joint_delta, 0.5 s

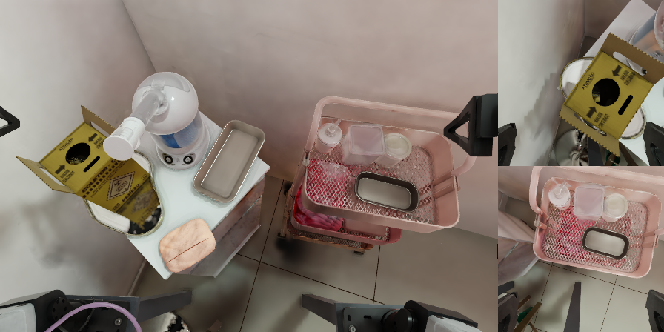R joints -12 75 90 -80 -6 -12, 272 -350 509, 44 2 -90, 2 -100 -1, 90. L joints 13 74 91 -79 5 12, 273 357 515, 47 2 -88, 0 -100 -2, 90. Camera 83 -38 812, 40 3 -92, 3 -100 -2

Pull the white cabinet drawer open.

L416416491482500469500
